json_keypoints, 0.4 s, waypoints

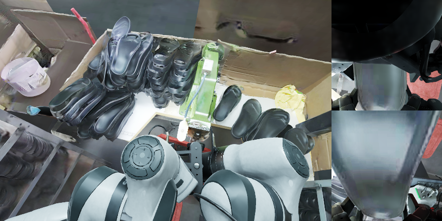R 240 -23 311, -7 49 -87, -99 -13 0, 89. L 238 2 305, 7 -18 -98, -99 -14 -5, 73. Camera 175 19 923, 40 7 -91, 18 -98 0
{"right": {"points": [248.4, -82.5, 415.3, 294.4, -16.5, 310.8, 186.3, -30.4, 311.3]}, "left": {"points": [228.7, 23.0, 422.4, 191.4, -5.2, 302.4, 283.8, 8.2, 307.0]}}

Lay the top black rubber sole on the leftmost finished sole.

{"right": {"points": [247.6, -82.5, 413.8, 293.7, -15.7, 309.9, 185.7, -30.9, 309.5]}, "left": {"points": [228.8, 23.1, 422.6, 211.2, -2.0, 303.6, 263.7, 5.5, 306.1]}}
